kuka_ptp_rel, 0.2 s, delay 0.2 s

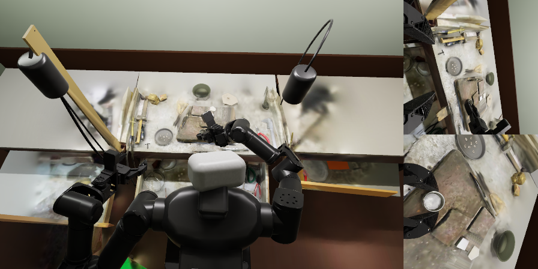R joints -53 -22 54 -100 -90 61 -48, 512 56 49, 52 38 -76, 59 -81 1, 41. L joints 43 30 96 -160 105 79 -1, 273 338 227, 80 -22 -56, -27 -96 -1, 92. Camera -132 16 1151, 50 3 -87, 5 -100 -1

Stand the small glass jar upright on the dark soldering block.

R: PTP_REL {A1 0.22, A2 -0.07, A3 0.18, A4 -0.02, A5 0.41, A6 -0.21, A7 0.28}
R: GRIP(30.5)
